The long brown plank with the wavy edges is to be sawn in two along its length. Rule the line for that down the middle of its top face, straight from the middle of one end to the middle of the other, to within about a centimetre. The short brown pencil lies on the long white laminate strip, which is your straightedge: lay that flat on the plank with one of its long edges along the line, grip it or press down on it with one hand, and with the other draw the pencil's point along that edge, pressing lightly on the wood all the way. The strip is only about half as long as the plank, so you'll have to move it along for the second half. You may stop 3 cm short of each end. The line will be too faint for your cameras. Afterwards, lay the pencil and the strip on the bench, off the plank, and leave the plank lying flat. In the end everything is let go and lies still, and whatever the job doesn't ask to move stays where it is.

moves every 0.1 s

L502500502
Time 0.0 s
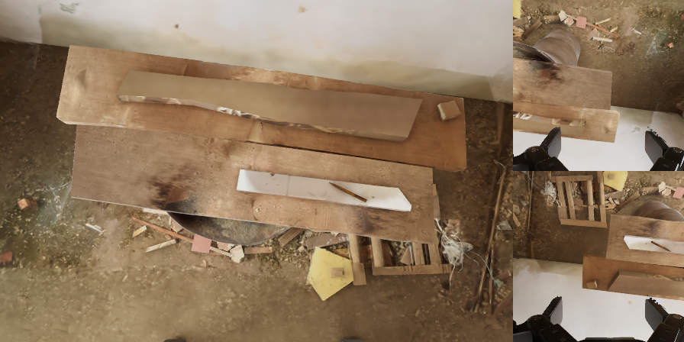C575 R627635261502587549400502502087 L395639262499588548400500499087

L507499508499499498500
L516499516498497497500
L526498526497495495500
L535500534496493494500
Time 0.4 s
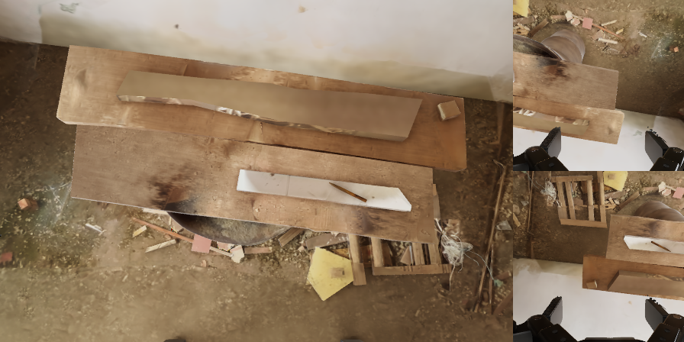C575 R627635261502587549400502502087 L402638268501589546400504494087

L544502541495491492500
L554505546494490491500
L564509550493489491500
L574514553491487491500
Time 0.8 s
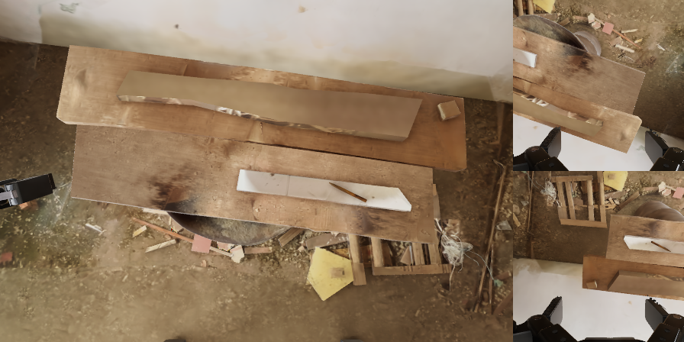C575 R627635261502587549400502502087 L421641285505592539403513481087

L584521554490486491500
L592528553490485491500
L599537550490484492500
L605544545489483493500
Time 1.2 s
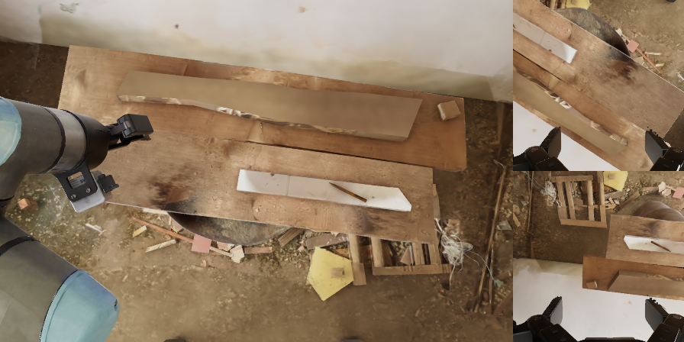C575 R627635261502587549400502502087 L454651304509595529410520460087

L610553538489483495500
L612560530489483496500
L614568522489482497500
L612572514489482497500
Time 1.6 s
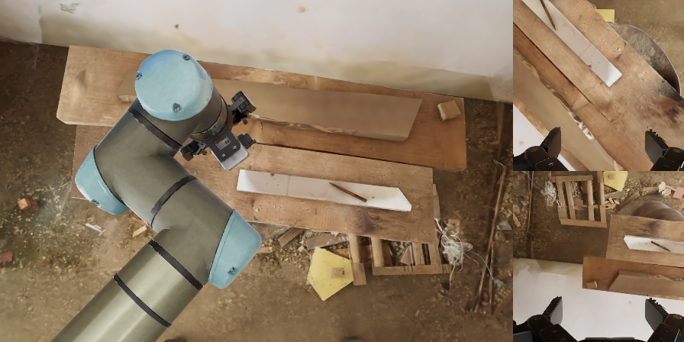C575 R627635261502587549400502502087 L493673314508598517423517439087

L609577504490482499500
L602579496491483500500
L595579489492484501500
L585578484493485501500
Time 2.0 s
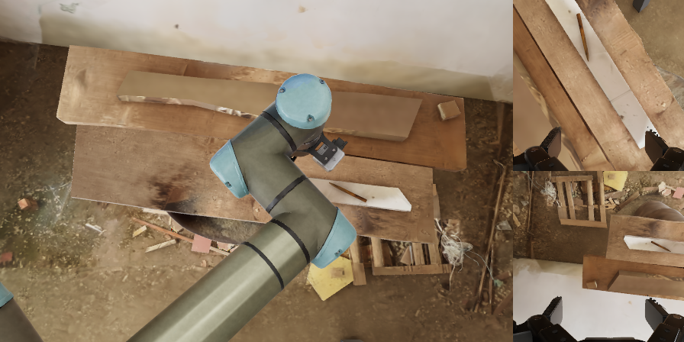C575 R627635261502587549400502502087 L529701313506600508437510423087

L576575480493486502500
L564568478494488502500
L554560479495490502500
L542550480497492502500
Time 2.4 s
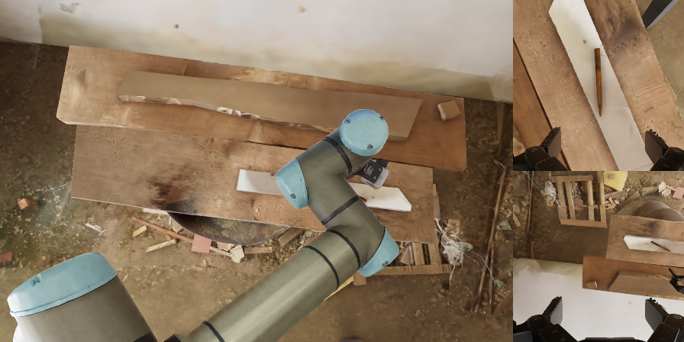C575 R627635261502587549400502502087 L551725306503600501449503414087

L531537485498493501500
L519523489499496501500
L509510495
L503503498
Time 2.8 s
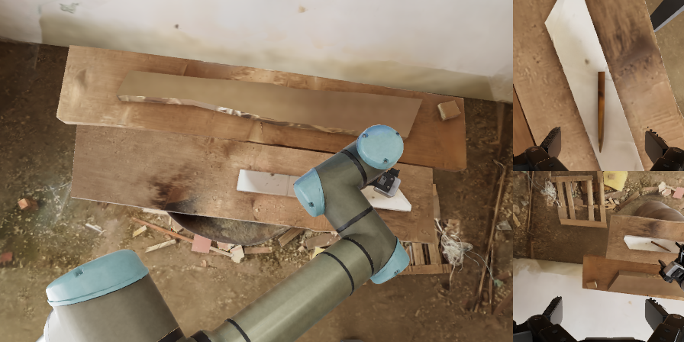C575 R627635261502587549400502502087 L558733303502600500454501411087

hold
hold
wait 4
L500501500500500500460
L500502500500500500460
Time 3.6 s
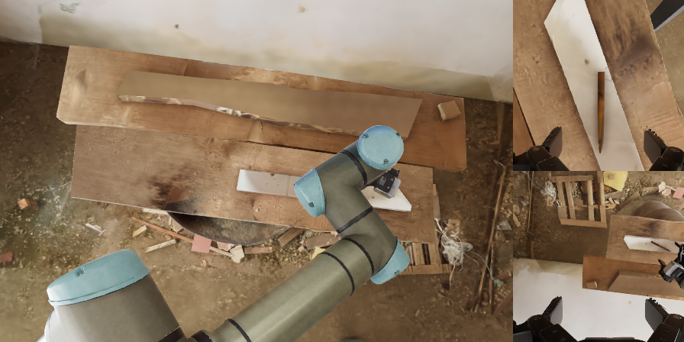C575 R627635261502587549400502502087 L558733303502600500454501411077

L500503501500500500460
L499503501500500500460
L499503501500500500470
L499502501500500500477
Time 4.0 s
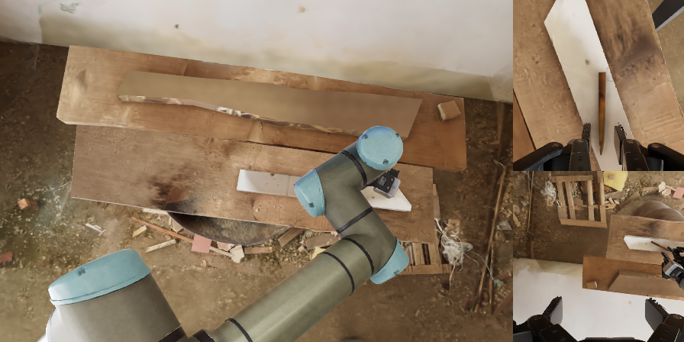C575 R627635261502587549400502502087 L558734303502600500454501411024

L498503501499500500493
L498504501
L498503501
L498503502
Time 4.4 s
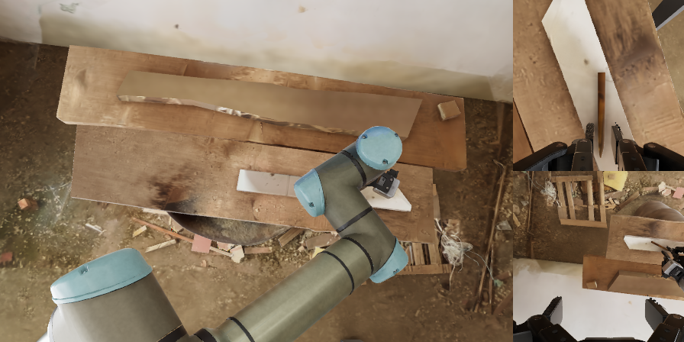C575 R627635261502587549400502502087 L558735303502600499453500412021

L498503502
L498503502
L498503502
L497504501
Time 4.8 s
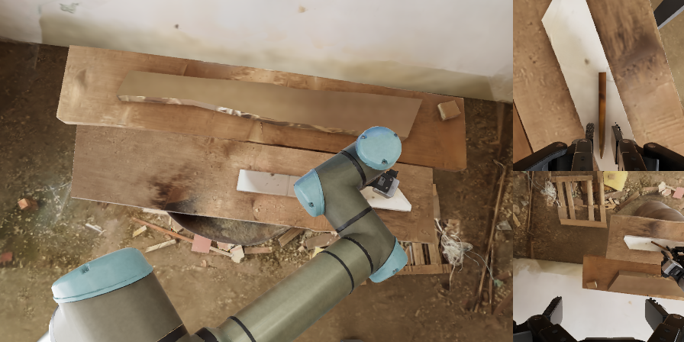C575 R627635261502587549400502502087 L558736303502600500453501412021

L497504501
L497503501
L498502502
L498503502
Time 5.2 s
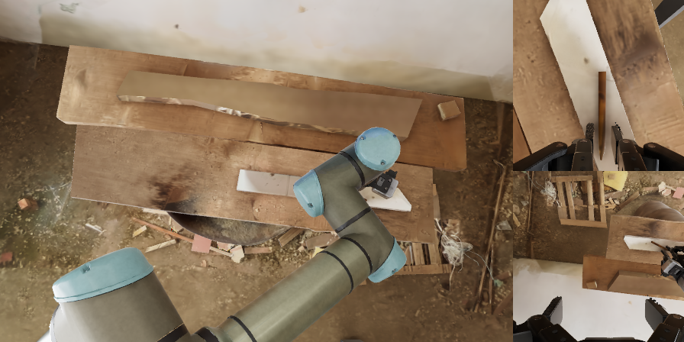C575 R627635261502587549400502502087 L558737303502600499453500412021

L498503502
L498503502
L498503502
L498503502
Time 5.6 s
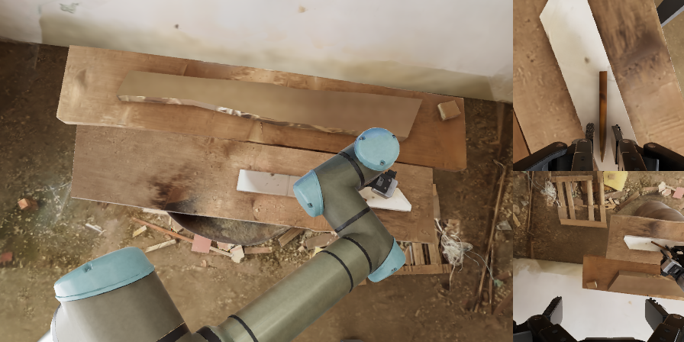C575 R627635261502587549400502502087 L558738303502600500453501412021

L498503501
L498503501
L498504501
L497504501
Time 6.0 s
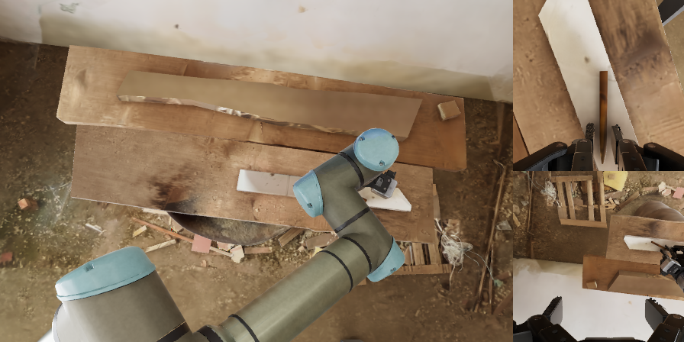C575 R627635261502587549400502502087 L558738304502600500453501412021

L497503501
L498503501
L498502501
L498503501
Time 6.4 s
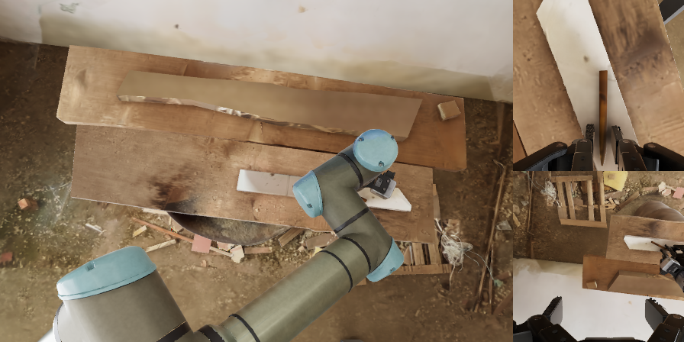C575 R627635261502587549400502502087 L558739303502600500453500412021

L498502501
L498503501
L498504501
L500500500
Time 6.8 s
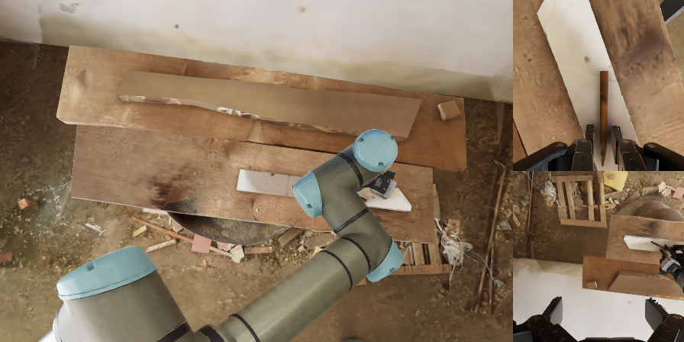C575 R627635261502587549400502502087 L558739304502600500453501412020

hold
L499499500
hold
hold
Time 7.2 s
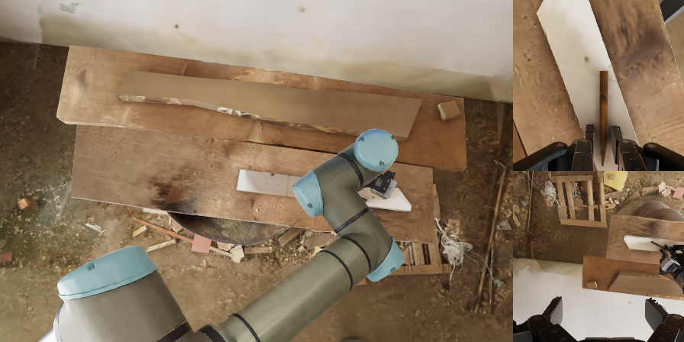C575 R627635261502587549400502502087 L558739304502600499453500411021

L500500500500500500480
L500500500500500500480
L500500500500500500482
L500500500500500500493
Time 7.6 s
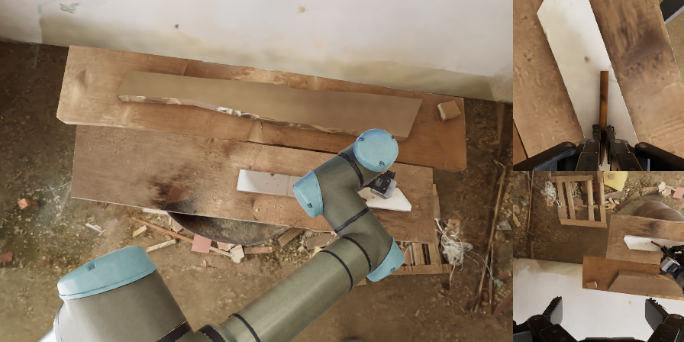C575 R627635261502587549400502502087 L558739304502600499453500411007

L500500500500500500493
L500500500500500500493
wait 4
L495480502
L490460503
L486442505
L486440506
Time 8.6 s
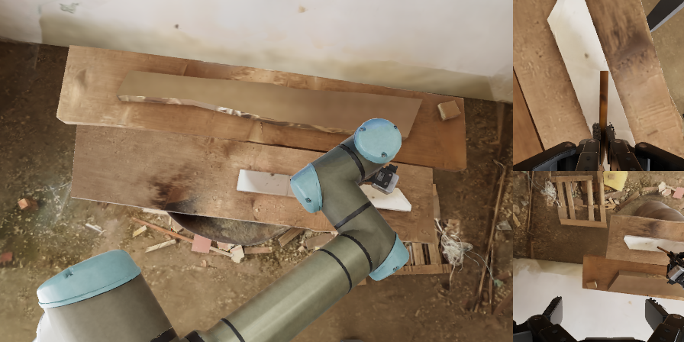C575 R627635261502587549400502502087 L555726304501600499453500412007

L491462505
L496482503
L499498502
hold
hold
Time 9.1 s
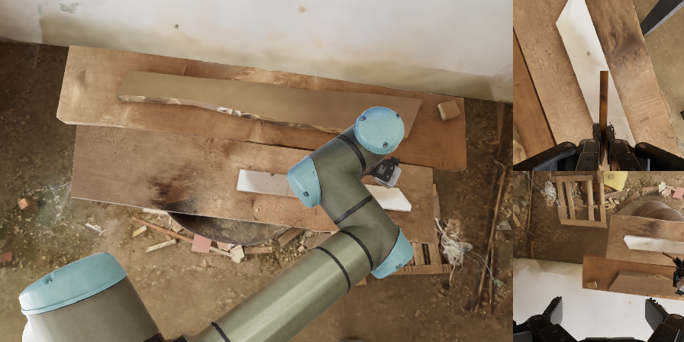C575 R627635261502587549400502502087 L553720305502600499453500411007

hold
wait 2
L495499504499498497493
L480496515496493491493
L458491529493486483493
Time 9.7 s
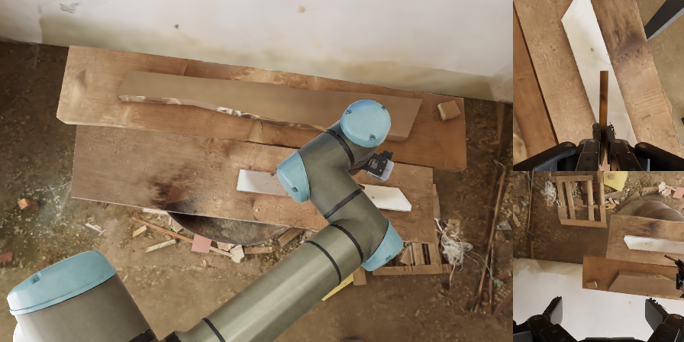C575 R627635261502587549400502502087 L549719308509600497458501409007

L435482540490480475493
L419472543489477469493
L408463539490477466493
L405457530493479466493
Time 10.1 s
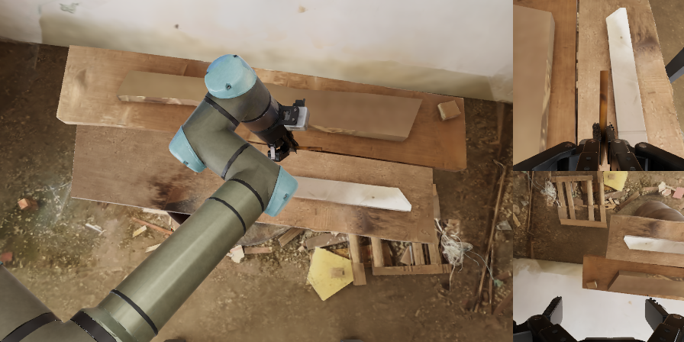C575 R627635261502587549400502502087 L521708322547588493484500401007

L410456519496483469493
L425460510498487475493
L450473503499492484493
L477488500499496493493
